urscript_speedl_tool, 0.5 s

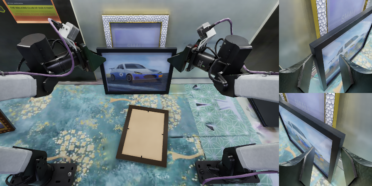R 146 332 457, -70 4 71, 71 10 70, 51. L -159 329 454, 69 3 72, 72 -8 -69, 51. Camera 548, 1 78 63, 100 -1 0

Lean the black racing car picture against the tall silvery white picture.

speedl(in_tool([-0.022, -0.001, 0.009, 0.05, -0.07, 0.06]), a=5) # right
rq_move(108) # right
speedl(in_tool([-0.021, -0.002, 0.008, -0.02, -0.07, -0.01]), a=5) # left
rq_move(108) # left
